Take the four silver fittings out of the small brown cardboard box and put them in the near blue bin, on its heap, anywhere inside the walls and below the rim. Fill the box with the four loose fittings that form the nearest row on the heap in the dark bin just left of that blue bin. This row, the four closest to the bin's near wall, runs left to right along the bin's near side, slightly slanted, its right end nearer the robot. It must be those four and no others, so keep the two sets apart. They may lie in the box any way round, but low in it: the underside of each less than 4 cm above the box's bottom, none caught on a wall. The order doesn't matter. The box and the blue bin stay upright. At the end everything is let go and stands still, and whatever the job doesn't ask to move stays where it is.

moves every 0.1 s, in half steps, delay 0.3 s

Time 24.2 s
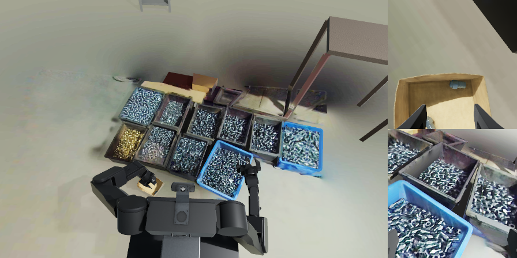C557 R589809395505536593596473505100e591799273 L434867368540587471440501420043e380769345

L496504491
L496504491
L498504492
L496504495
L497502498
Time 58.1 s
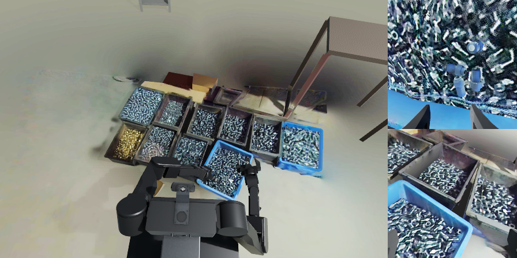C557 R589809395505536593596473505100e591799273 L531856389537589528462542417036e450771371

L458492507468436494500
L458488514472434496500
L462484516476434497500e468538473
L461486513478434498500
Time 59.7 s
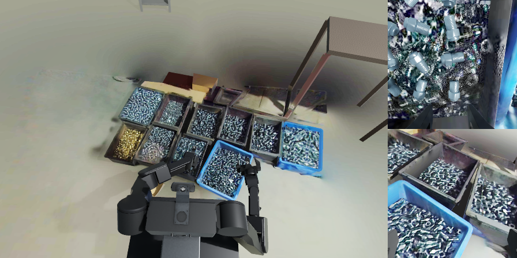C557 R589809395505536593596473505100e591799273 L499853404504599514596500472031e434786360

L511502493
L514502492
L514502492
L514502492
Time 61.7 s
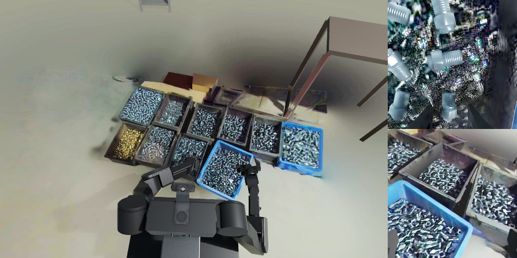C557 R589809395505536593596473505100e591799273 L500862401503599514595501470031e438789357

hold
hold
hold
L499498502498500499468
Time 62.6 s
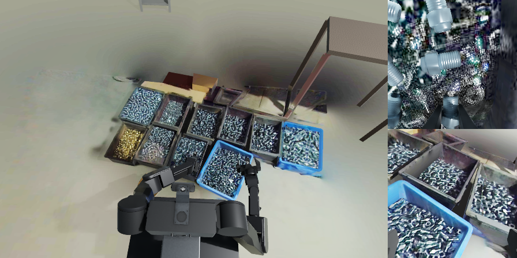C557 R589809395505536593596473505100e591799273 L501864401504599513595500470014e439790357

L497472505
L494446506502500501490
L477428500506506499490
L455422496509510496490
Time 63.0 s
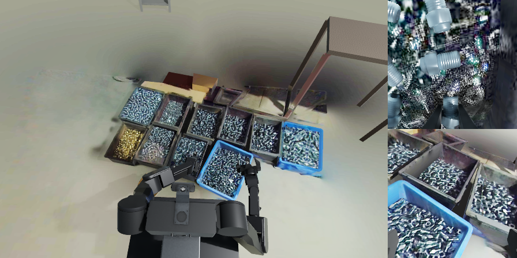C557 R589809395505536593596473505100e591799273 L500864400503599511595500470014e437789357

L415446473508512498490
L394468451504516498490
L382478443505516496490
L379484437503516495490
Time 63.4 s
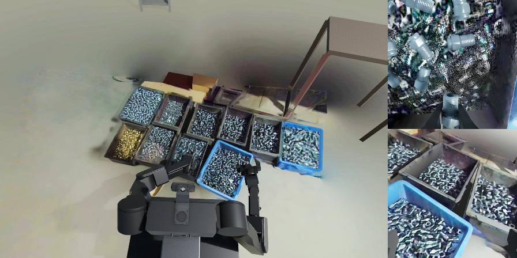C557 R589809395505536593596473505100e591799273 L488850398505599514594500467014e420787355

L382482440503516495490e367462448
L383480446505514496490e376452446
L378494450506514499490
L383514439501514498490
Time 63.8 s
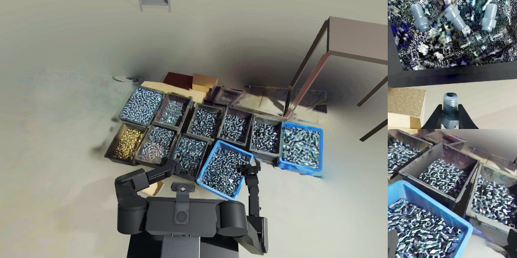C557 R589809395505536593596473505100e591799273 L465849388508599514591498460014e397783348

L392552442500510500490
L404572461502506501490
L431584474500502504490
L452584479
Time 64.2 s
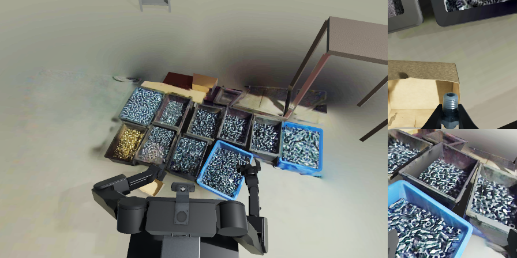C557 R589809395505536593596473505100e591799273 L442852379511598517586499450014e379775337

L479562489
L497548489496502502490
L514526490
L509512489
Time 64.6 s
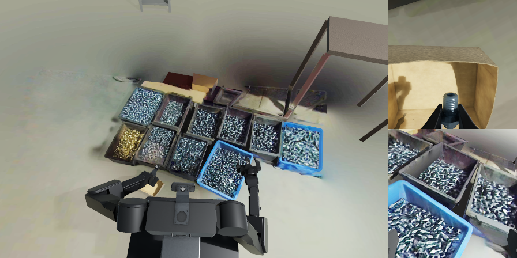C557 R589809395505536593596473505100e591799273 L431867377509598518587501450014e375776331

L504504490
L505504492
L505504492
L504504490
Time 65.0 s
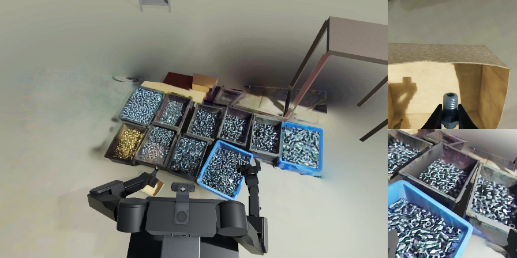C557 R589809395505536593596473505100e591799273 L432869377510598517586500449014e376777332

L505504492
L504502493
L505500496
L504500500
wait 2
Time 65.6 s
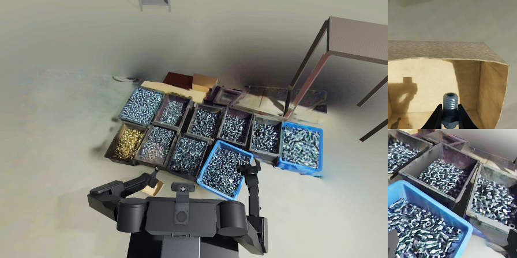C557 R589809395505536593596473505100e591799273 L432870376510598516586500449014e377777332

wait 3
L501520498
L502542497
L495568492
L489582491
L482572496
L480556497499498506490
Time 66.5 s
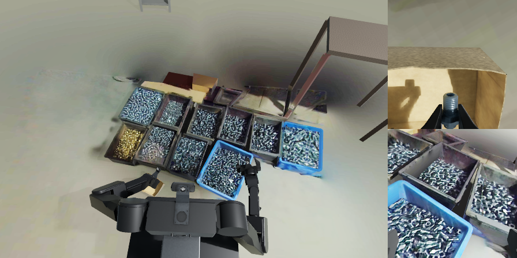C557 R589809395505536593596473505100e591799273 L435876376513598517585498448013e380780332

L483540501
L486532500
L489518498
L489508498
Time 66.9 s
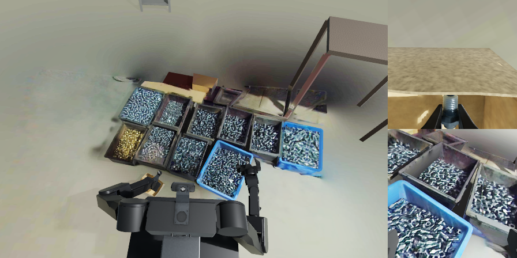C557 R589809395505536593596473505100e591799273 L434887375511598517586499448013e385785333

L492504497
L491504499
L492504497
L492504497
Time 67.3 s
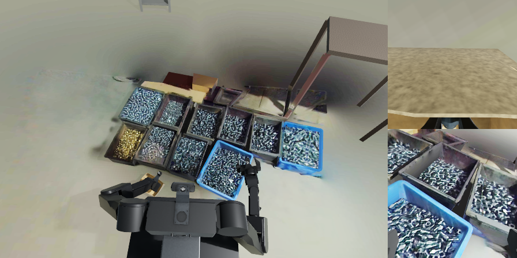C557 R589809395505536593596473505100e591799273 L433889376511598517586500448013e387786333

L494502499
L496502500
hold
hold
hold
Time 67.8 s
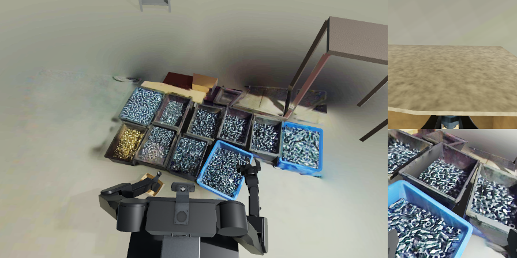C557 R589809395505536593596473505100e591799273 L433890375510598517586500449013e387786333

hold
L500498500500500500514
L500498500500500500512
L500498500501500498510
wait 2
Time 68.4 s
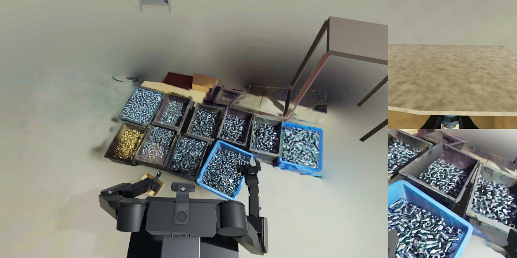C557 R589809395505536593596473505100e591799273 L433890375510598517586500449023e387786333

hold
L499472506
L499444509
L502398513
L498372511
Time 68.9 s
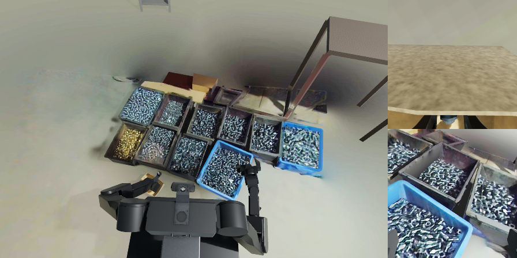C557 R589809395505536593596473505100e591799273 L434888374510598516585499448024e384784332

L516352527508500495500
L534350533509502494500
L577386546505506492507
L602422559503508495507
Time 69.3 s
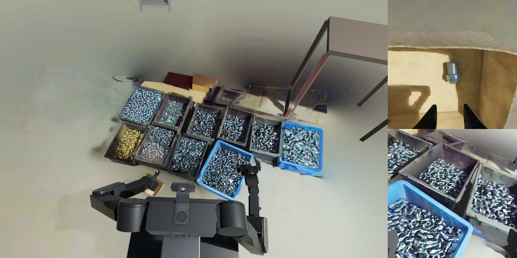C557 R589809395505536593596473505100e591799273 L431870373507599514586502449024e378778333

L627454576505506496500
L641470580502508497500
L629480580500506500500
L616482582501504503500
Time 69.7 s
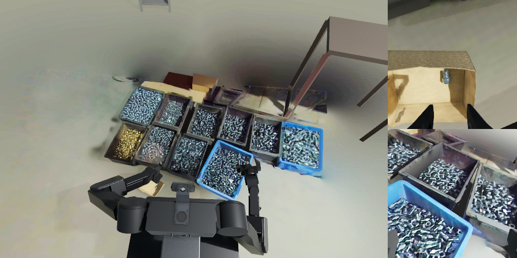C557 R589809395505536593596473505100e591799273 L451852384510599514584499446030e385776342

L612482577498504503500
L613482575498504503500
L595490566499504502500
L578498553
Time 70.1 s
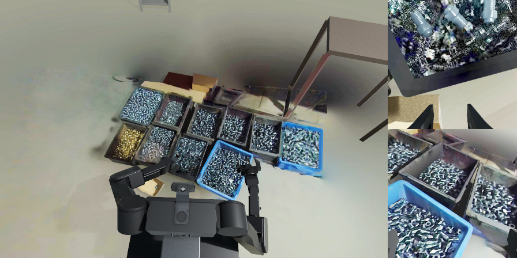C557 R589809395505536593596473505100e591799273 L473849397509599512582499443030e403779355

L536526529
L514546508500498504500e537502509
L497550493e521506501
L496544491
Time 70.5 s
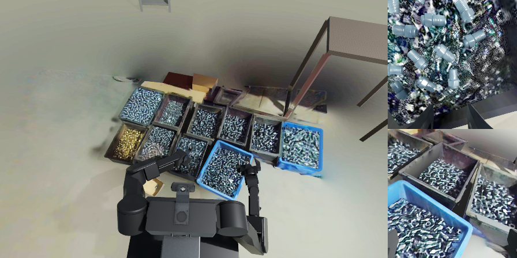C557 R589809395505536593596473505100e591799273 L490848407510599512580499440030e419779363

L503522492
L504512493
L506502499
L504500500
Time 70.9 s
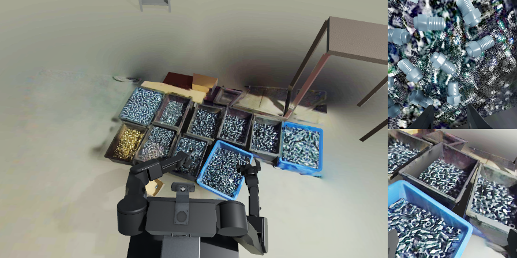C557 R589809395505536593596473505100e591799273 L489856405507599511581501441030e423780363

L506498501
L504500500
L504500500
hold
hold
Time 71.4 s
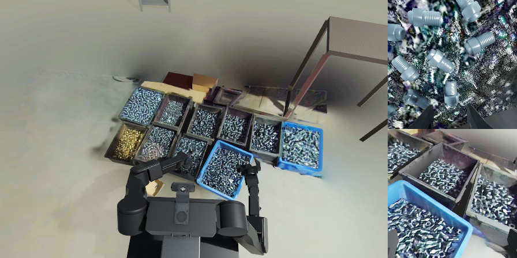C557 R589809395505536593596473505100e591799273 L489856405507599511581501441030e423780363

hold
L503518499
L506536499
L501542494
L496542491
L492524495
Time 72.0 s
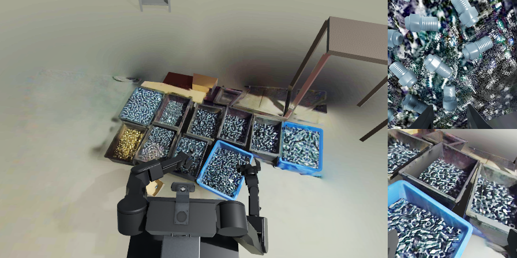C557 R589809395505536593596473505100e591799273 L490859406508599513580501441030e425781363

L494510499
hold
hold
hold
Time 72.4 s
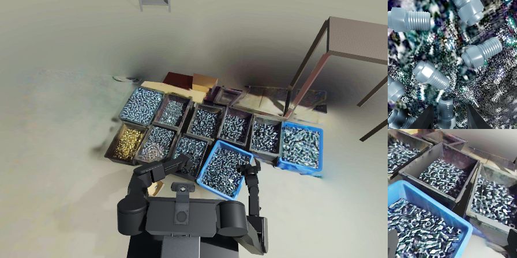C557 R589809395505536593596473505100e591799273 L490864405507599512581501441030e427782362

hold
L499500497498500499469
L499500497498502499469
L499500497498500499484
L498500499498500499486
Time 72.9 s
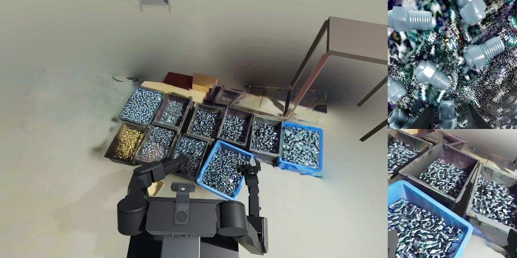C557 R589809395505536593596473505100e591799273 L490864405507599512581501441015e427782362

L498500499500500500486
L497500501500500500486
L498484503
L497468505
L497442505
L482428506
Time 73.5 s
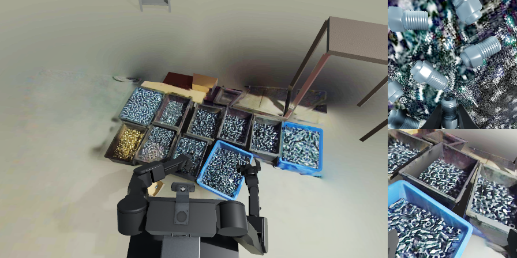C557 R589809395505536593596473505100e591799273 L490864405508599511580500440014e426782363

L444440496507500497490
L415460478508500495490
L381478461507500497490
L370488447
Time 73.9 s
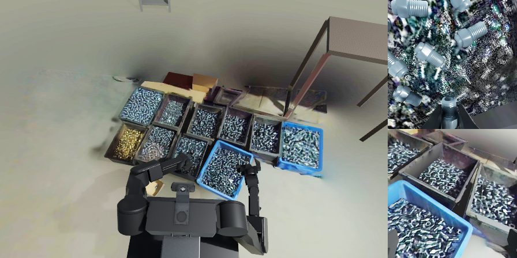C557 R589809395505536593596473505100e591799273 L487854403508599510580500440014e418780361

L373486447504502498490
L378482454508500495490
L376488453505500496490
L371498450504500498490
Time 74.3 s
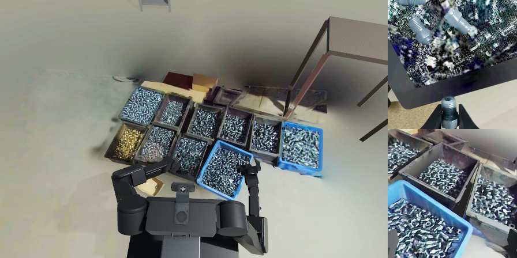C557 R589809395505536593596473505100e591799273 L461853393508599512580500440014e395776352

L378526457
L388550461502498501490
L421568472
L441576485501496506490
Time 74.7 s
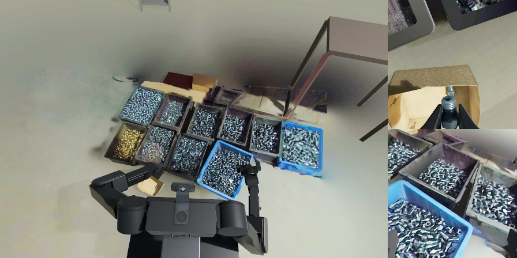C557 R589809395505536593596473505100e591799273 L436854384512598516580500440014e377770340

L469558497
L486546496
L509524501
L507510500
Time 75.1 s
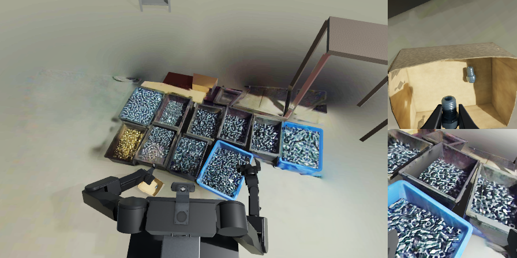C557 R589809395505536593596473505100e591799273 L424867380510598517582502442014e373770334

hold
hold
hold
hold
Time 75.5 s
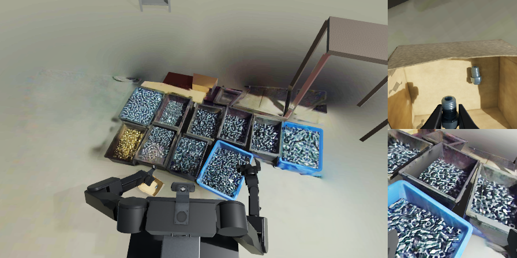C557 R589809395505536593596473505100e591799273 L425869380511598517581501442014e374772334

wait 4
L502522501
L500544500498502499490
L501568494
L496580495
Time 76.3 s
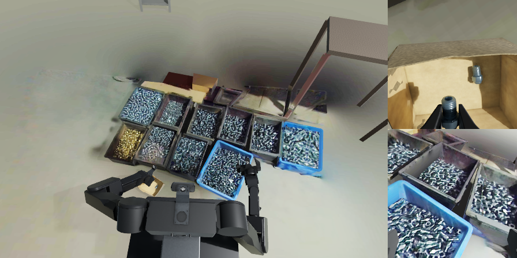C557 R589809395505536593596473505100e591799273 L425872381511598518581502441014e376774335

L493570496
L491554499
L490536501
L494528501
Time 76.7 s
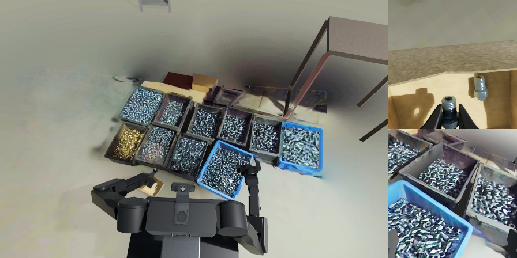C557 R589809395505536593596473505100e591799273 L426885380512598517580500440014e382779337

L499516497
L502508497
hold
hold
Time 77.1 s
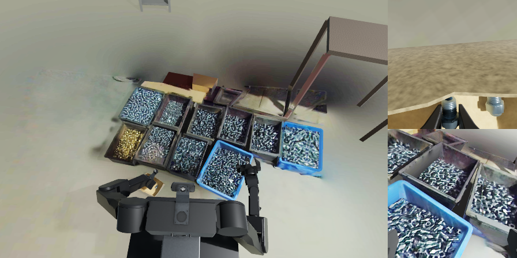C557 R589809395505536593596473505100e591799273 L425890380511598516581501441014e385782337

L504500500
L504500500
L504500500
hold
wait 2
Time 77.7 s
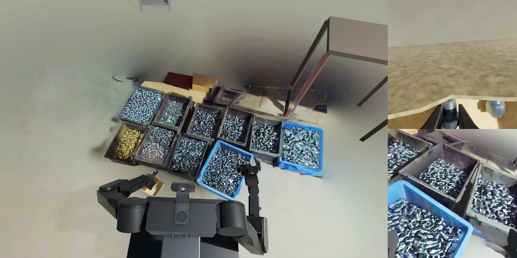C557 R589809395505536593596473505100e591799273 L425890380511598516581501441014e385782337

hold
L500500500500500500514
L500500500500500500512
L500500500500500500510
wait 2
